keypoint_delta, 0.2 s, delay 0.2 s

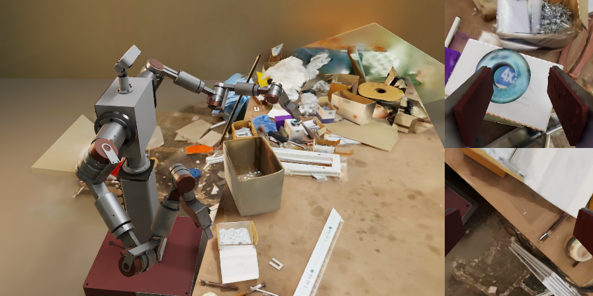R -72 1135 1087, 29 96 -2, 54 -18 -82, 84. L 438 1167 2020, 49 83 28, 45 4 -89, 41. Camera 1311, 0 56 83, 100 0 0

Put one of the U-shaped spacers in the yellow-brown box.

R500500500 L502466501503500494497500506
